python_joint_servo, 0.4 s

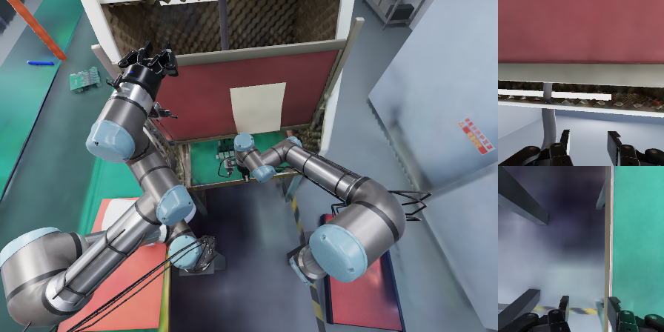R joints 120 -86 114 -119 -90 115, 342 50 144, 0 0 -100, 100 9 0, 46. L joints 35 -127 104 -158 -44 0, 436 253 761, 99 -15 0, 15 99 0, 45. Camera -94 49 1081, 47 -2 -88, -6 -100 -1
right.servo_j([2.101, -1.499, 1.995, -2.069, -1.570, 2.012])
right.gripper.move(0.046)
left.servo_j([0.613, -2.209, 1.821, -2.750, -0.761, 0.002])
left.gripper.move(0.045)

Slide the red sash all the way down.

finish()
